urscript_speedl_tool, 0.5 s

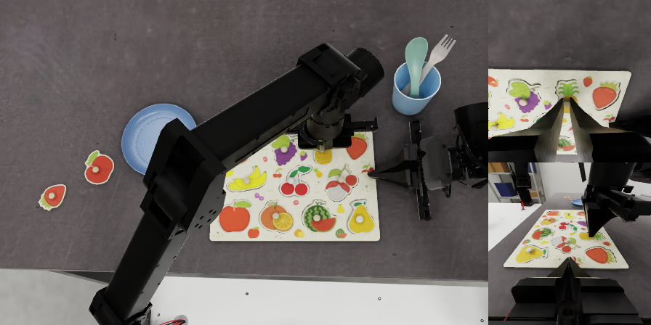R 123 829 264, -93 37 2, 2 0 100, 0. L 34 821 319, -3 100 -3, 100 3 0, 11. Camera 842, -12 93 34, 99 13 0

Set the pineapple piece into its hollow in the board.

speedl(in_tool([0.000, -0.001, 0.000, 0.00, 0.01, -0.01]), a=5) # right
rq_move(255) # right
speedl(in_tool([0.000, 0.000, 0.001, 0.02, 0.00, 0.00]), a=5) # left
rq_move(180) # left
